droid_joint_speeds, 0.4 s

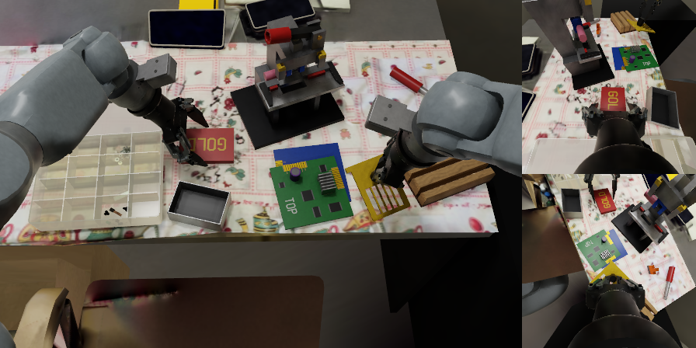R joints 57 45 -109 99 73 -40 -17, 522 -221 80, 26 10 -96, 88 -44 19, 20. L joints 152 75 -78 -34 -67 -5 62, 646 84 9, -3 -50 -87, -100 5 0, 90. Camera 111 13 876, 47 -3 -88, -7 -100 0

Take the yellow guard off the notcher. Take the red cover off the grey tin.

[0.05, 0.33, -0.34, -0.25, 0.14, 0.09, -0.37, 1.00, 0.01, -0.02, -0.08, 0.00, 0.08, 0.02, 0.01, 0.10]
